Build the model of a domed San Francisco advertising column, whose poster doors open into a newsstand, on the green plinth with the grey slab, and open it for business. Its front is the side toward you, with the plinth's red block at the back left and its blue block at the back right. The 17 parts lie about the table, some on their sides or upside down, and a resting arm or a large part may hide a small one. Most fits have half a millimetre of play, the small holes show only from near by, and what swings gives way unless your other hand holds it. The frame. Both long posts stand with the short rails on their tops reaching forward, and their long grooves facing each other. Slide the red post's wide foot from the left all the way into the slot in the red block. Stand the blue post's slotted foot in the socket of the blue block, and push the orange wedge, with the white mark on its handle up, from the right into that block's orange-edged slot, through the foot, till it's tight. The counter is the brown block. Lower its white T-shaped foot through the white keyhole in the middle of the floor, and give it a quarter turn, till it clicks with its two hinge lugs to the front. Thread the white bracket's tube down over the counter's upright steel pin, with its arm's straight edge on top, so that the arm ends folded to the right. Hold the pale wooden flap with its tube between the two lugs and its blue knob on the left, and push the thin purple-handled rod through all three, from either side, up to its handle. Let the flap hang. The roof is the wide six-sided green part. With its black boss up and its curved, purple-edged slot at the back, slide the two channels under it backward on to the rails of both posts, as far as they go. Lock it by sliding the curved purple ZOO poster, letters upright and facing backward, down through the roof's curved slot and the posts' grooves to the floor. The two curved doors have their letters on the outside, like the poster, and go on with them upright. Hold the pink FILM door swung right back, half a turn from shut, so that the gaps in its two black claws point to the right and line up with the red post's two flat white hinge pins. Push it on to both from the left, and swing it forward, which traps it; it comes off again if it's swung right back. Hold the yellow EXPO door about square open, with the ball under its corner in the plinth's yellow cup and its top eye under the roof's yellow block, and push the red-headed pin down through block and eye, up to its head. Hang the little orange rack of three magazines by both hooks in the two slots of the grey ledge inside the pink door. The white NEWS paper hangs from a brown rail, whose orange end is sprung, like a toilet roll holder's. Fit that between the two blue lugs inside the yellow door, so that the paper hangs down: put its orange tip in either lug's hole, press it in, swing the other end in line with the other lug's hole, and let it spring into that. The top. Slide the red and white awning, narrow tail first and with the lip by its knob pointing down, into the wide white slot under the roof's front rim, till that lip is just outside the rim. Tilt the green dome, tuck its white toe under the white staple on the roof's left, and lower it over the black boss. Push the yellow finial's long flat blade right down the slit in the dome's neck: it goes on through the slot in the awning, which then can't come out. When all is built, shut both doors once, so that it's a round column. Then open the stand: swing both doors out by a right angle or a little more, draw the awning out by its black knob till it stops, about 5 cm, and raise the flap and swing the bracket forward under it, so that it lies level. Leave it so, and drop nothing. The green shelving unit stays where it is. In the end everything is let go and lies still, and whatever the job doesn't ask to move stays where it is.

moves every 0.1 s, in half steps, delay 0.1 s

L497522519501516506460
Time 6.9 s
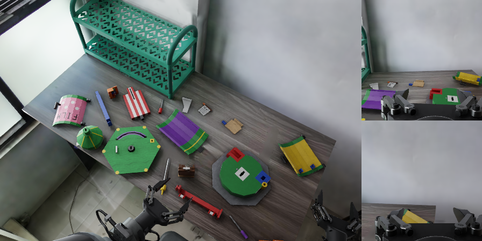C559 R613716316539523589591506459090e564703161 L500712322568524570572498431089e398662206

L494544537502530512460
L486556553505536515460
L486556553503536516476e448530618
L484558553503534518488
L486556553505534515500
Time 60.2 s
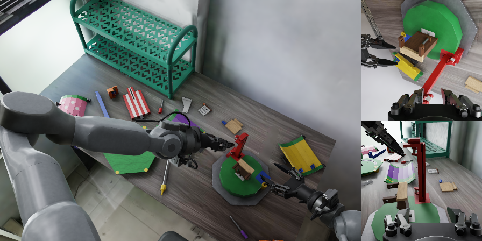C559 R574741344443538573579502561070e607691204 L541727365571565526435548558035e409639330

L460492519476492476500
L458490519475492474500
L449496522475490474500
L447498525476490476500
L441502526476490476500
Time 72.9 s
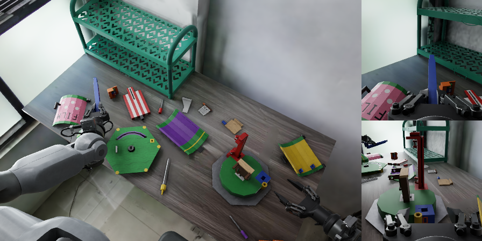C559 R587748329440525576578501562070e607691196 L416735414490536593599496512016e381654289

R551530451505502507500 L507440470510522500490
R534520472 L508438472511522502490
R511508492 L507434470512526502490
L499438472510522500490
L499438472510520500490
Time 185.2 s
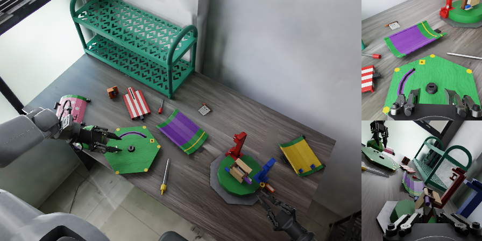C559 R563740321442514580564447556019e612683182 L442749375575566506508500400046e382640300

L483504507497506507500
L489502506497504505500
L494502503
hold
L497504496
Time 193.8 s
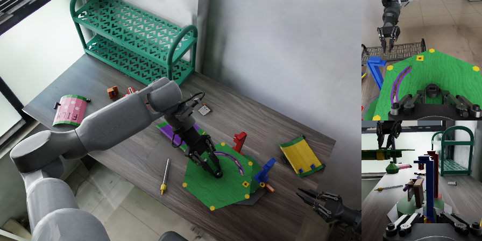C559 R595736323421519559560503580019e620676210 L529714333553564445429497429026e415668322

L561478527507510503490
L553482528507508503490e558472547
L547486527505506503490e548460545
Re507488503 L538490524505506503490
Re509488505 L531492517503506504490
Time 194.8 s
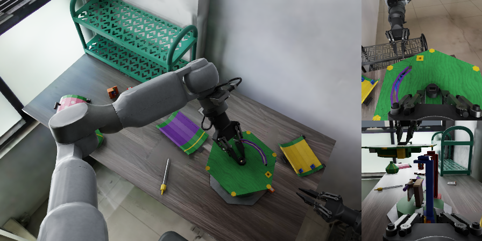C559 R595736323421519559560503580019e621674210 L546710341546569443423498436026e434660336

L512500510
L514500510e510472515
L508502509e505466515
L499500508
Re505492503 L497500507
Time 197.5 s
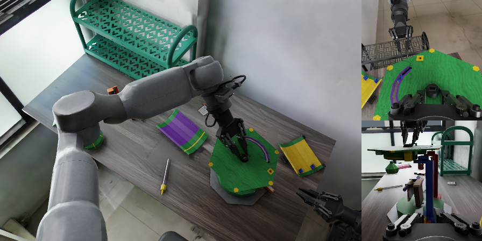C559 R595736323421519559560503580019e621673210 L549711344545569443423498437026e437653340

hold
L503500504
L507500507
L511500508
L511500506e518478511
L509500509e516474512
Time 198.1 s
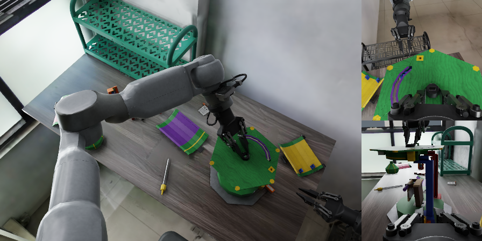C559 R595736323421519559560503580019e621673210 L551711346545569443423498437026e439652340

L510500511
L511500508
L511500508
L511500508e520482509
L511500508e520476509
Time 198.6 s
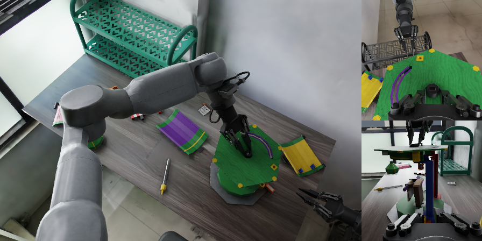C559 R595736323421519559560503580019e621673210 L553711348545569443423498437026e442649342

L510500511
L511500508
L511500508
L511500508
L507500505e515484506
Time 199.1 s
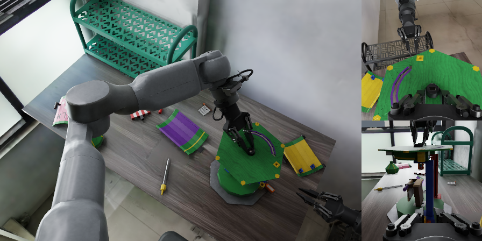C559 R595736323421519559560503580019e621673210 L555711350545569443423498437026e445646343

L505500503e509484505
L500500500
hold
hold
hold
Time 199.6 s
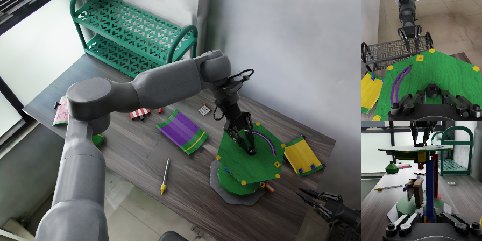C559 R595736323421519559560503580019e621673210 L555711350545569443422498437026e445644344

hold
L500500502500500500514
L500500502500500500511
L500500500500500500509
hold
hold
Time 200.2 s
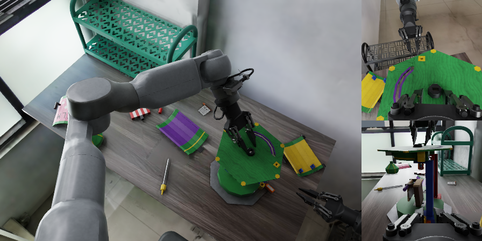C559 R595736323421519559560503580019e621673210 L556711351545569443423498437035e445644344

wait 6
L486480514
L473460531
L457458547508496497490
L445470547515494494490
L452484530513496494493
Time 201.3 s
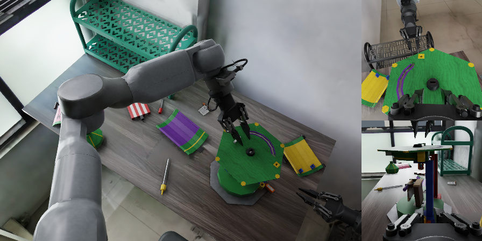C559 R595736323421519559560503580019e621673210 L549705356546570446423501436031e440641343

L453494520517494493500e431476485
L444506519525492490500e413478474
L442510515521494493500
L447510509521496493500
L443512511525494490500
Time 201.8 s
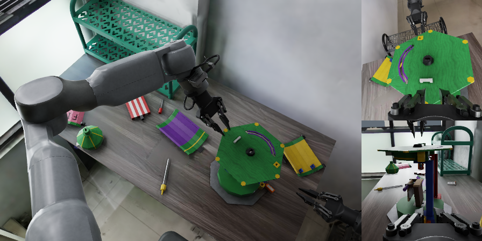C559 R595736323421519559560503580019e621673210 L535705363555575464428520433027e419637336

L451510510517494493500
L452508506519494493500
L445504513529492489500
L428506518531488489500
L437504510530490487500
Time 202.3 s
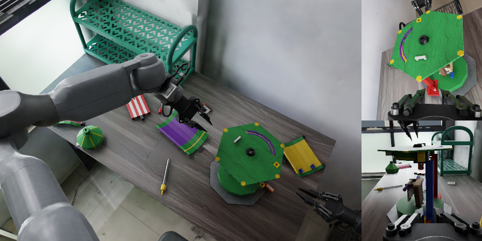C559 R595736323421519559560503580019e621673210 L521707369563576485436540434027e402635325

L438512508530492487500
L435520511531490489500
L440536508527492490500
L448550506521494493500
L456552505515494495500
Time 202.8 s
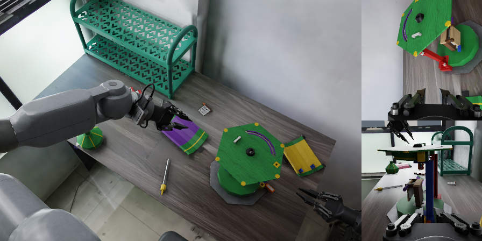C559 R595736323421519559560503580019e621673210 L506711374572569512447564444027e387630310

L462556504514494496500
L464564506511496494500
L462574504510496496500
L461574510510494498500
L467572507510494496500
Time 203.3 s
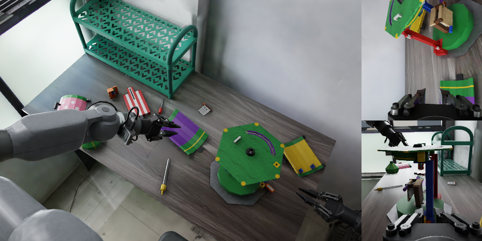C559 R595736323421519559560503580019e621673210 L497725376574563523453574451027e385630308

L465574508510496496500
L463576508510496498500
L463574510510496498500
L467568507508496499500
L475548506504496501500e507524505
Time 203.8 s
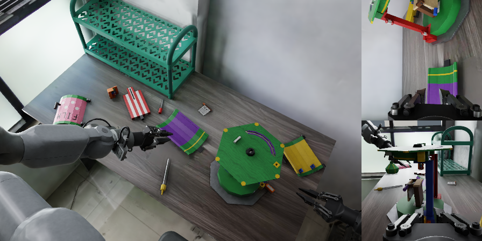C559 R595736323421519559560503580019e621673210 L489744378576556533459580457027e389635312

L479538505504498499500e504524501
L483530509508498497500
L483536505506498499500
L485530505
L486524502502498500500
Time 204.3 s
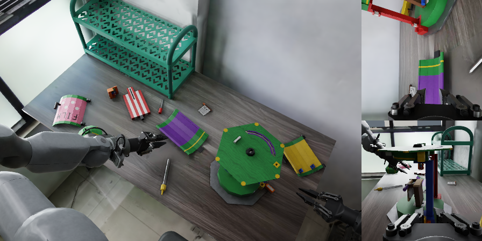C559 R595736323421519559560503580019e621673210 L485751380576554536461583460027e391640314

L488518502
L492518501502498500500
L492516503
L492518501504500499500
L492516501
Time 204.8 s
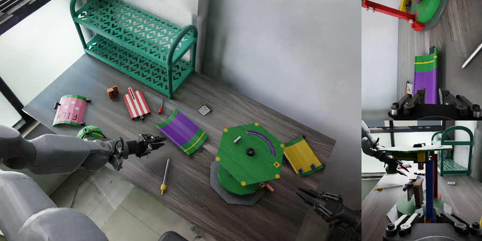C559 R595736323421519559560503580019e621673210 L484754380576552538462584461027e392642315

L494512499
L496504501
hold
hold
hold
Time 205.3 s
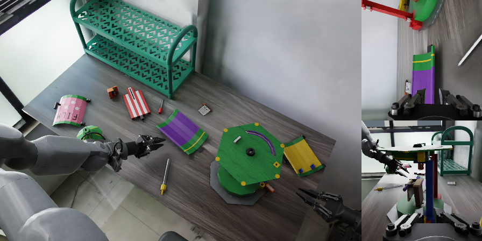C559 R595736323421519559560503580019e621673210 L483756380576552539462584462027e393644315

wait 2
L518512511500500502500
L531522519
L538518524502500502500
L527512526
L517506519
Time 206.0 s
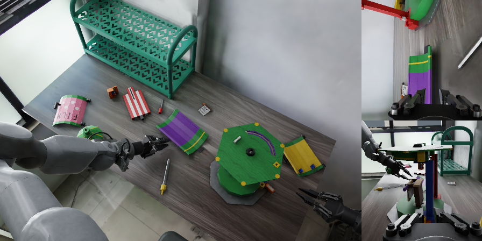C559 R595736323421519559560503580019e621673210 L488761382576553538460584462027e396647318

L515506516
L513504516
L514502514
L512502514
L512504514
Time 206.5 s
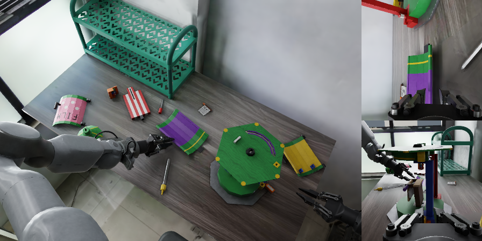C559 R595736323421519559560503580019e621673210 L492763385575553538460584462027e399651319

L512502514
L510500513
L508498509
L503496508
L501496506
